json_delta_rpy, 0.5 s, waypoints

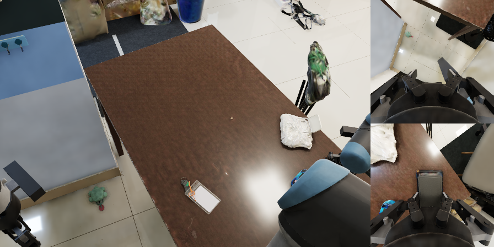R 605 -652 32, -1 0 -100, -22 -97 0, 62. L 324 254 301, -2 2 -100, -65 -76 0, 85. Camera 103 -97 967, 61 -1 -79, -2 -100 0

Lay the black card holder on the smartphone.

{"right": {"position": {"x": 0.2, "y": -0.2, "z": 1.1}, "rotation": {"roll": -0.1, "pitch": -0.1, "yaw": 0.0}, "grip": 0.90}, "left": {"position": {"x": 0.0, "y": 0.0, "z": -0.1}}}
